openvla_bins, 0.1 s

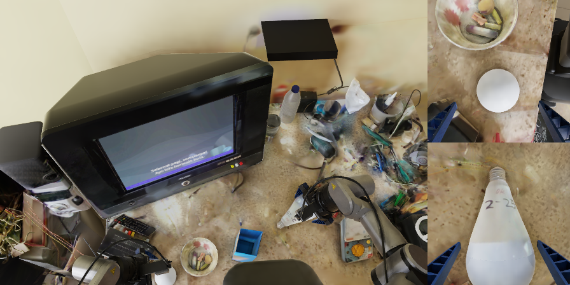R 340 243 1230, -24 41 88, -55 -80 23, 100. L -191 445 1122, 47 34 82, 23 85 -48, 101. Camera 1270, -1 -49 -87

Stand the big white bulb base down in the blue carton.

127 129 130 128 128 128 254 128 128 128 128 128 128 255
